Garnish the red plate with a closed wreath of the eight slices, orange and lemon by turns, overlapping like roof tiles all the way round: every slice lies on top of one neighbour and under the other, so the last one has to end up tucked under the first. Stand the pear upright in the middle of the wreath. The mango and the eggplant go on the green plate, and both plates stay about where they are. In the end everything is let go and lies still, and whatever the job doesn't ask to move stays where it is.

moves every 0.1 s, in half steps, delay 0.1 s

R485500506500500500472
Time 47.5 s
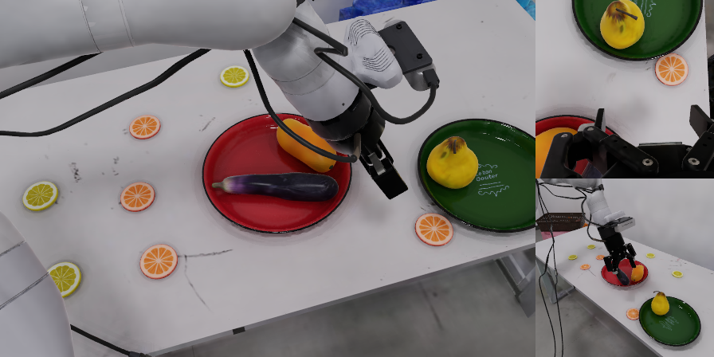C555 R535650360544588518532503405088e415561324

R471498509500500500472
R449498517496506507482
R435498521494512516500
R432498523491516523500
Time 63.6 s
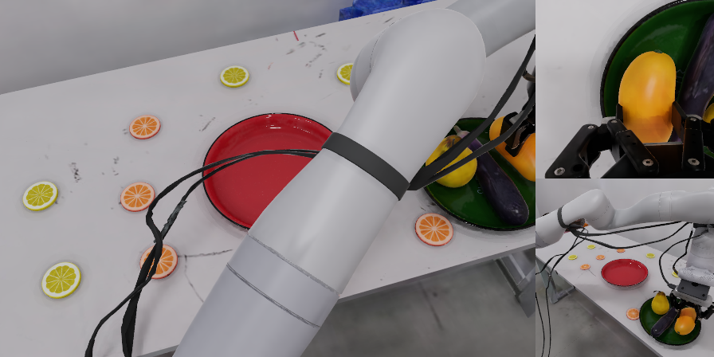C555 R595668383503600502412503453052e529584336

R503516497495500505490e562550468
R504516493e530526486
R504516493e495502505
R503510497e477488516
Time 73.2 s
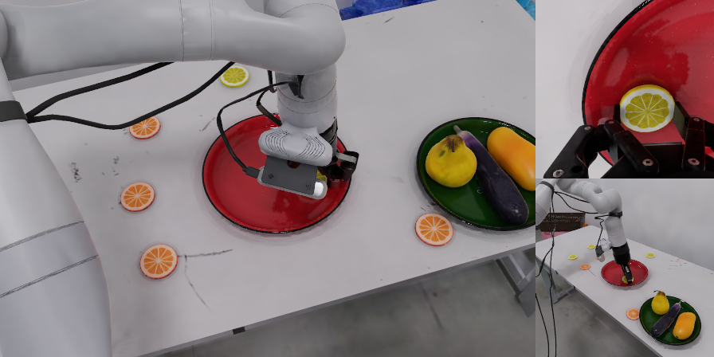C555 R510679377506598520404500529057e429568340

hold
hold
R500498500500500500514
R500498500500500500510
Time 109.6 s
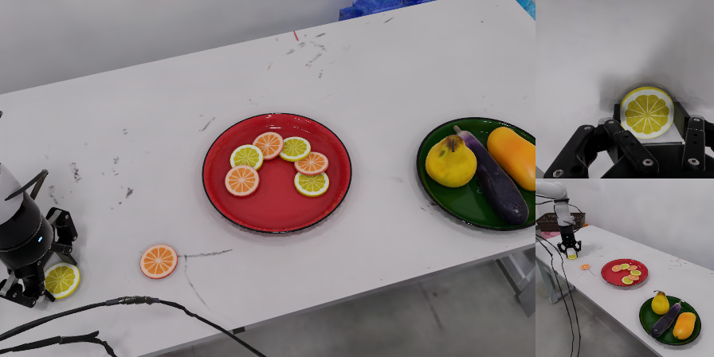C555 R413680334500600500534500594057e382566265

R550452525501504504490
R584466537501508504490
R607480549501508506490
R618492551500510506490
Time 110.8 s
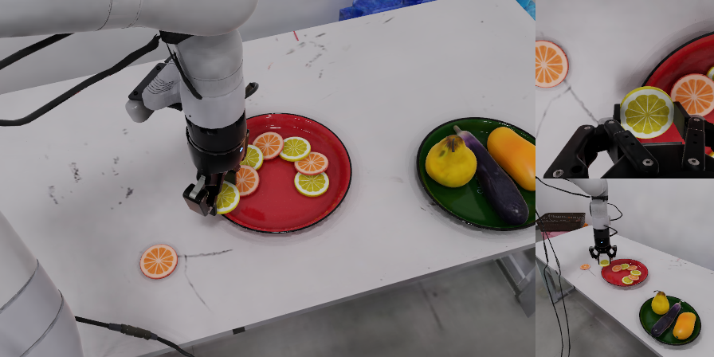C555 R477669363491599505548500588057e435537307

R563520527501508506490
R534536512501506504490
R515548502
R500540498
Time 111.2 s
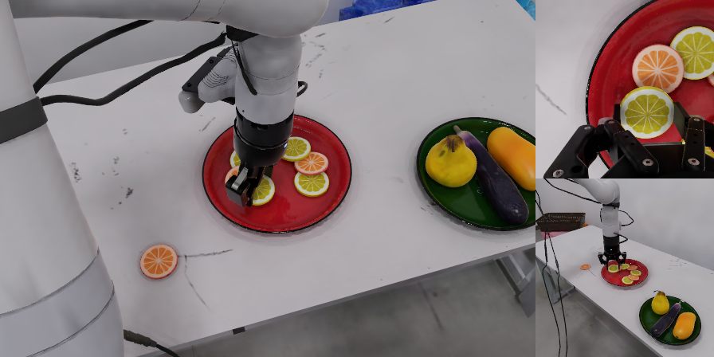C555 R488674367489599507552500585057e448537315

R500528500
R500514500
R500506498
hold
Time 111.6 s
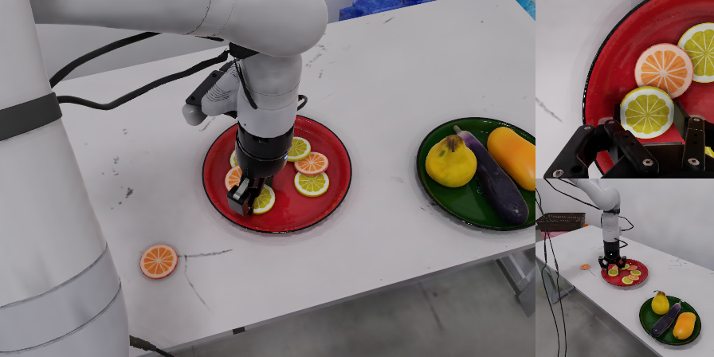C555 R487679367488599507552500585057e449538317

hold
hold
R500500500500500502514
R500500500500500502510
R500484500500502500506
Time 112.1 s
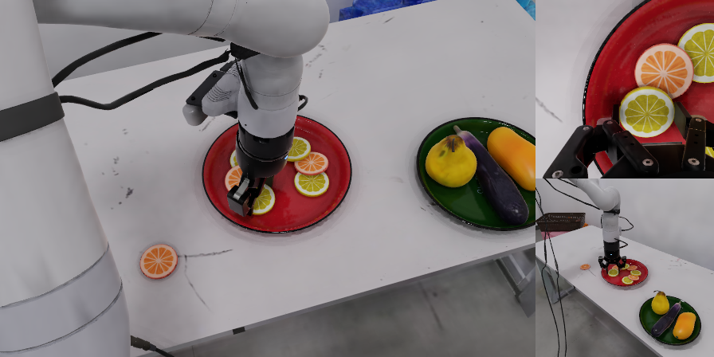C555 R487679367488599507552500585063e450538317

R500468500
R487458491500492498500
R472456480499486496500
R441470461499482494500
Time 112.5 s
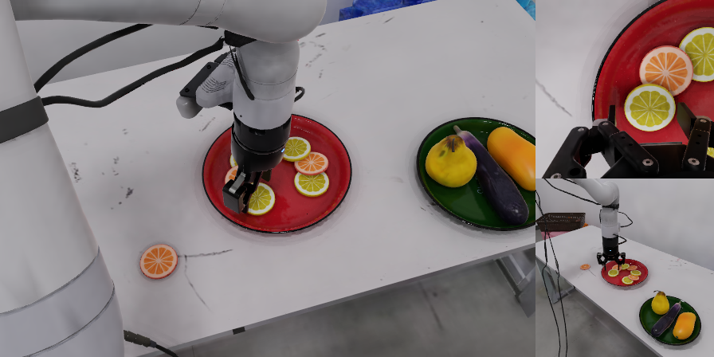C555 R485673366488599506550501587067e446537313

R420484446498480492500
R405498433498478492500
R398504431498478492500
R405508435498478492500
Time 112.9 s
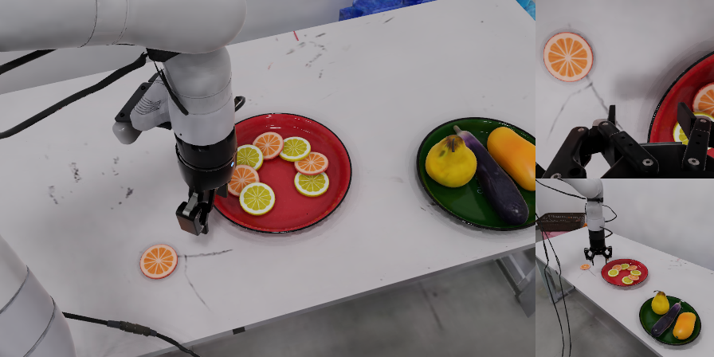C555 R468671354492600503537501593067e429536301

R415510441498478492500
R435518455500478492500
R450526465500478492500
R475528484500482492500
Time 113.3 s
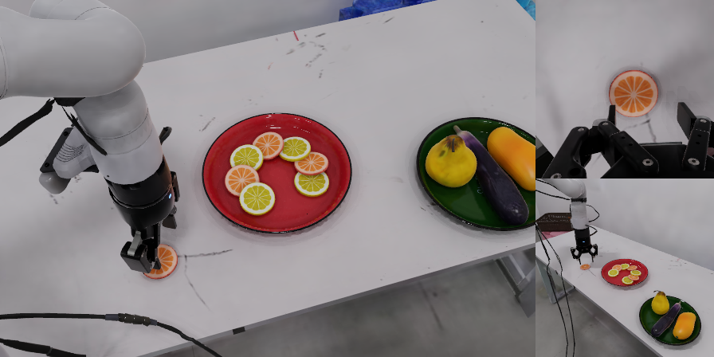C555 R452675342497600500521501598067e412540288

R493526496500486494500
R500514500500494498500
R500504498
hold
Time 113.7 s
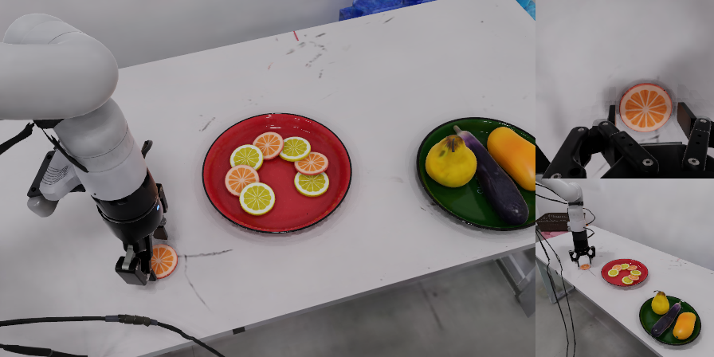C555 R449679341500600500514500599067e408543286

hold
hold
R500506502
R502512501
R500516500
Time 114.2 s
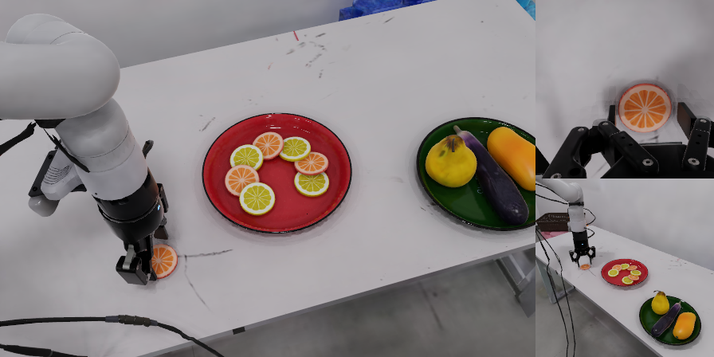C555 R450680341500600500514500599067e408543287

R500516498
R500510498
R500504498
hold
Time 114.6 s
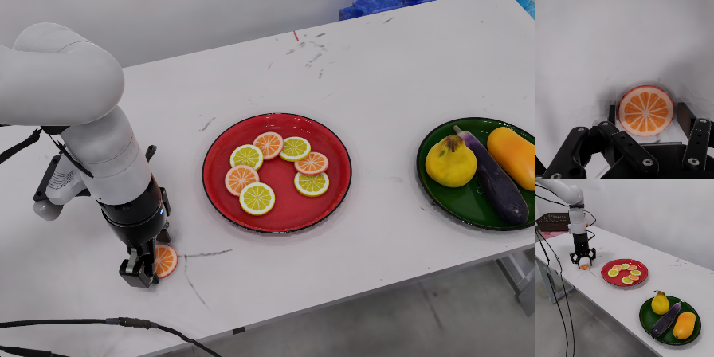C555 R450682341500600500514500599067e408543289

hold
R500500498500500500482
R500500498500500500482
R500500500500500500488
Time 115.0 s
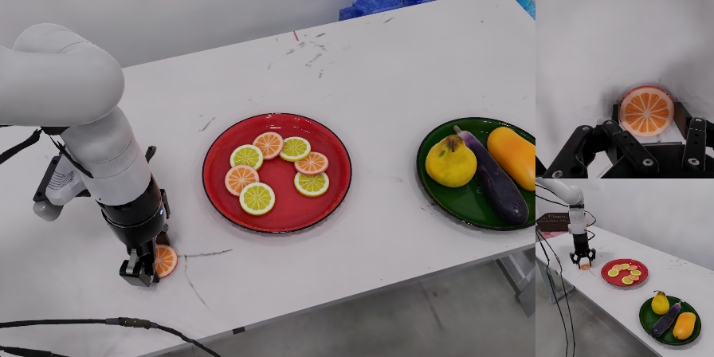C555 R450682341500600500514500599059e408543289

R500500500500500500492
R500500500500500500492
R500500500500500500492
R500482502
R500464502
R529452517502494501490
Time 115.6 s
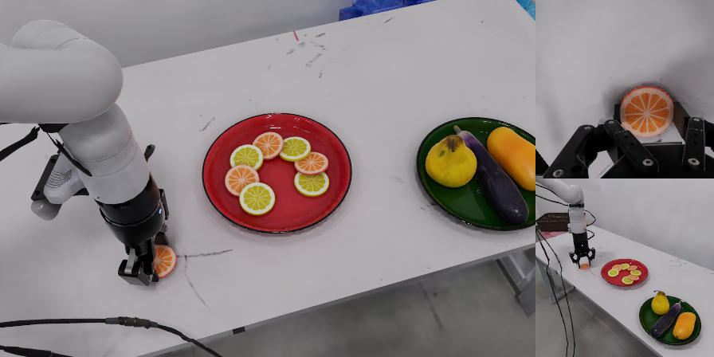C555 R450680341500600499514501599057e410542289

R555450529503488505490
R587464544500484508490
R608478553499484511490
R620490558499484511490
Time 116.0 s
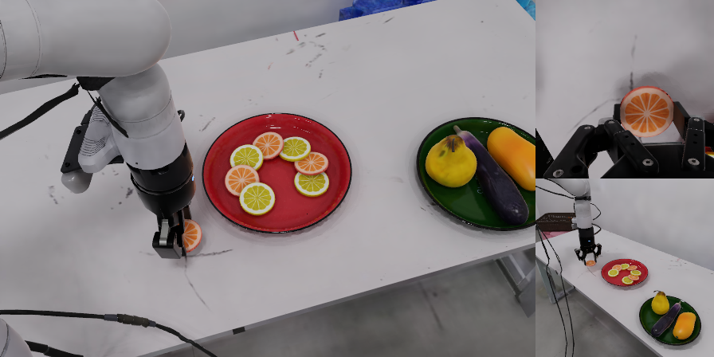C555 R463671348497600500503500600057e425535293

R622494560501484510490
R615496555501484510490
R607500549499484511490
R584510537497484511490
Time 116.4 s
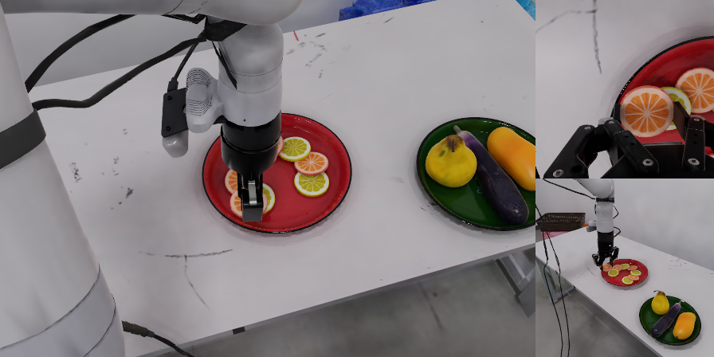C555 R488669360491600499489500599057e454532307

R565518527497484511490
R534532514498488507490
R516546504499492504490
R500540498
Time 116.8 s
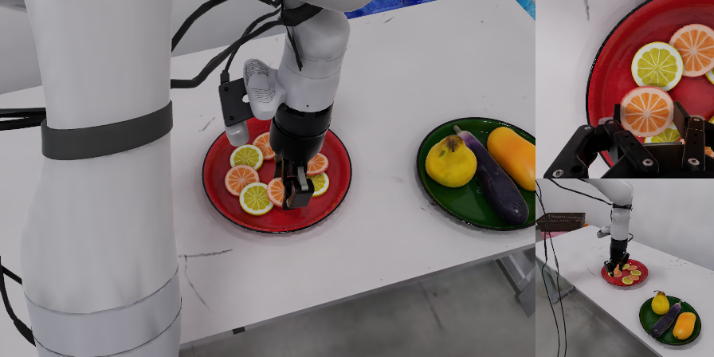C555 R499674365486599497478500598057e472535315

R500530498
R500514498
R501506498
hold
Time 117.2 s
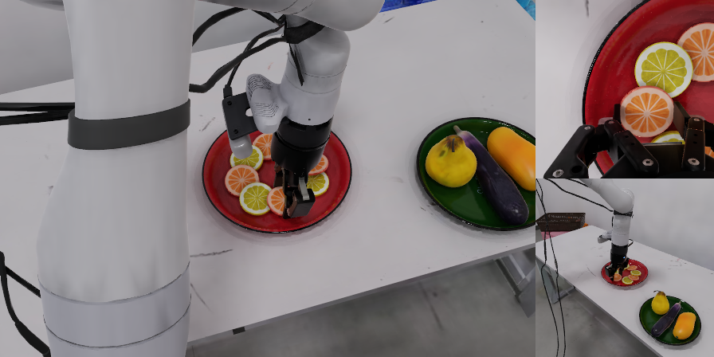C555 R499679365485599496477500597057e474537318

hold
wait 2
R500500500500500500514
R500498500500500500510
R502488501500500500506
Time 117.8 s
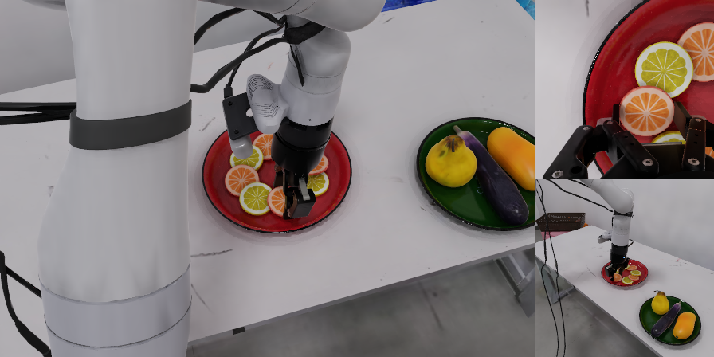C555 R499679365485599496477500597063e474536318

R505476505
R511478510501490498500
R516484513501480498500
R514490513503466497500
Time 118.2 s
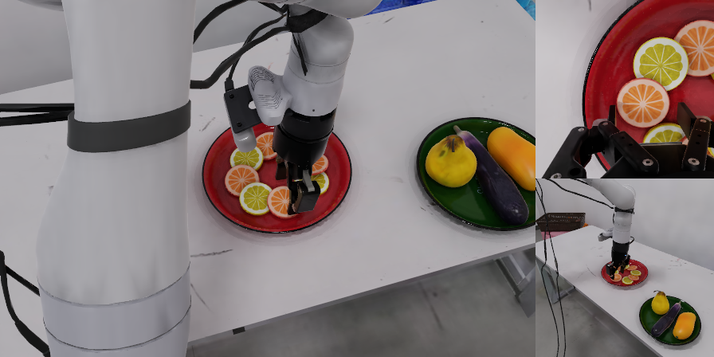C555 R501675367486599495470500595067e475536317

R516494515505454495500
R514494515505450495500
R515492517505452495500
R517494516505452495500
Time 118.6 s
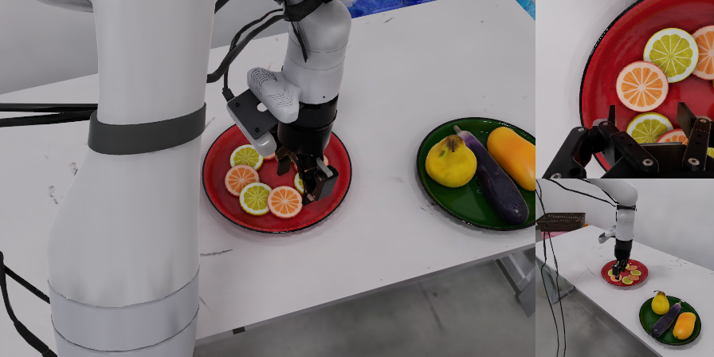C555 R504674369491599494442499581067e478536316

R517496516507450496500
R515496517508452498500
R514496515508452498500
R514500515508452498500
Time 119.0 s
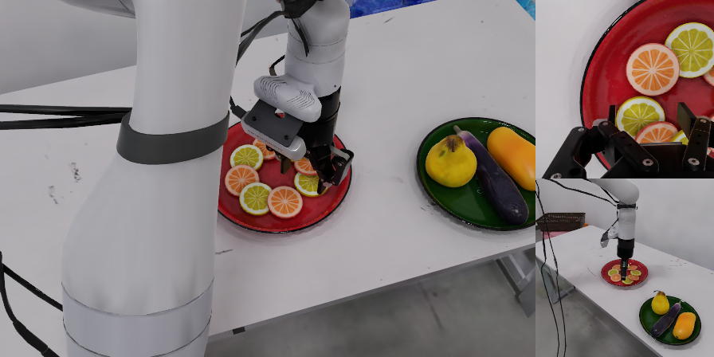C555 R507674372496600497416498554067e483535314

R514504515506452499500
R508512508504464499500
R503518505504474501500
R500512500502488501500
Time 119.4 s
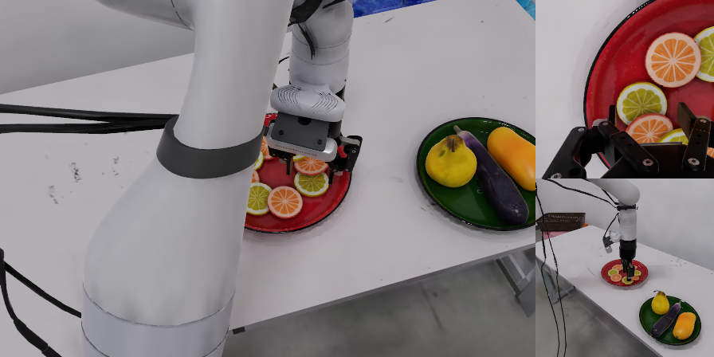C555 R509675375497600500403498525067e489535312

hold
hold
hold
R500504500
R502508500
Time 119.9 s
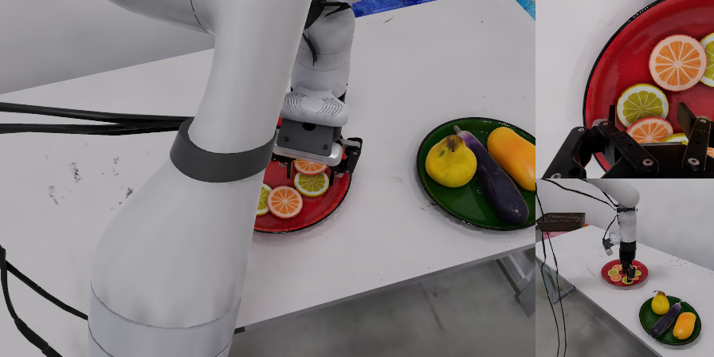C555 R509676375497600500403497522067e491535312

R501506498
R501508498
R502510500
R500510500
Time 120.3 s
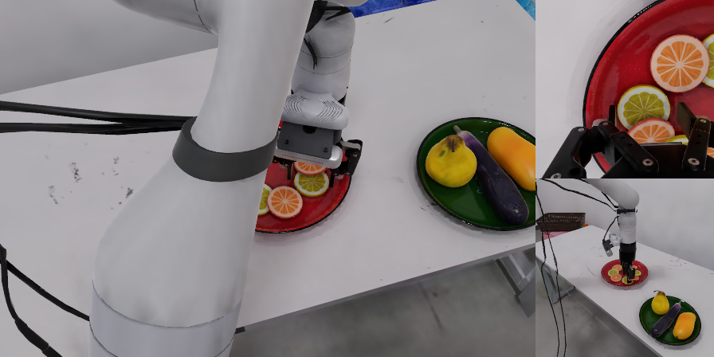C555 R510678375497600501403497522067e491536312

R500510498
R500510498
R500510500
R500508500
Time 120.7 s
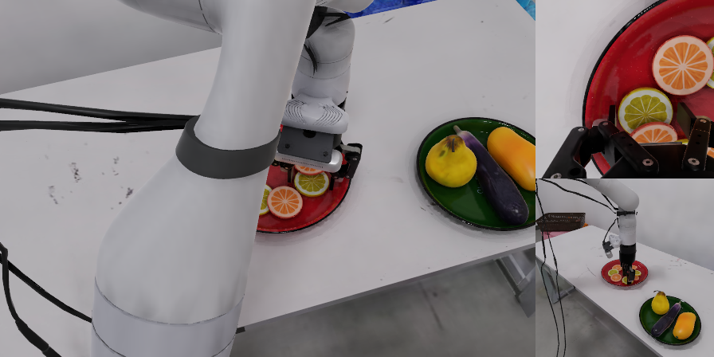C555 R510679375497600501403497522066e491536313

R500508500
R500508498
R500508498
R500500500
